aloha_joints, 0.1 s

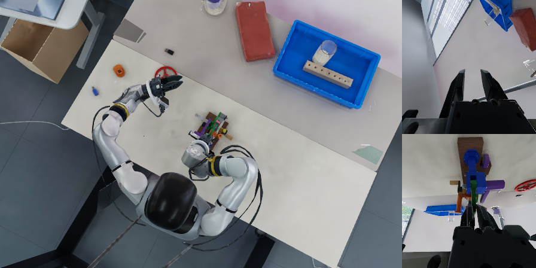R joints -120 -30 107 -38 -15 44 71, 265 -6 151, 61 -7 -79, 15 99 2, 7. L joints -84 71 -113 22 32 6 65, 389 157 229, 62 -77 18, 66 38 -65, 28. Camera 49 -72 1468, 16 7 -98, 40 -91 0
[-1.471, 1.247, -1.976, 0.393, 0.551, 0.107, 1.137, 0.34, -2.091, -0.523, 1.869, -0.665, -0.259, 0.772, 1.246, 0.08]

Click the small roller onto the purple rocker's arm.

[-1.390, 1.256, -1.887, 0.404, 0.253, 0.036, 1.094, 0.35, -2.091, -0.523, 1.869, -0.665, -0.259, 0.772, 1.246, 0.00]
